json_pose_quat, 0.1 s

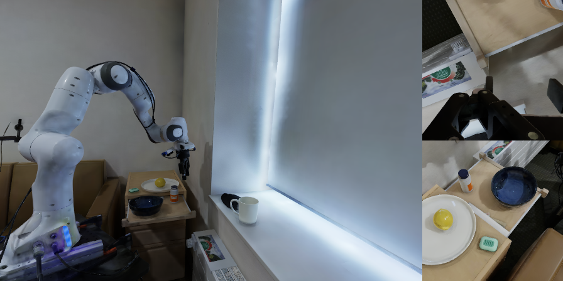R 629 -16 199, 9 -11 -99, 87 49 2, 68. Camera -225 -830 568, 79 59 -13, 60 -80 2
{"arm": {"position": [0.629, -0.016, 0.199], "rotation": [0.067, 0.503, 0.861, -0.024], "gripper": 0.068}}

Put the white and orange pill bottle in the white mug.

{"arm": {"position": [0.634, 0.031, 0.191], "rotation": [0.065, 0.497, 0.865, -0.032], "gripper": 0.067}}
